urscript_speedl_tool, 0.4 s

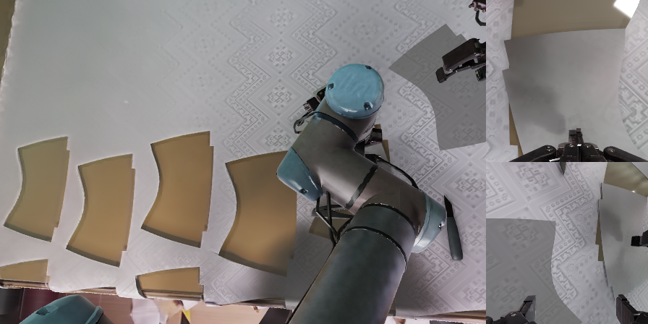R 271 678 291, -40 91 -5, -91 -41 -12, 87. L 72 768 190, 5 100 0, -100 5 3, 0. Camera 806, -20 96 20, 98 21 0

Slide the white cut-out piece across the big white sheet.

speedl(in_tool([0.000, -0.001, 0.002, 0.00, 0.00, 0.00]), a=5) # right
rq_move(1) # right
speedl(in_tool([-0.001, 0.000, 0.013, 0.00, 0.00, 0.00]), a=5) # left
rq_move(255) # left
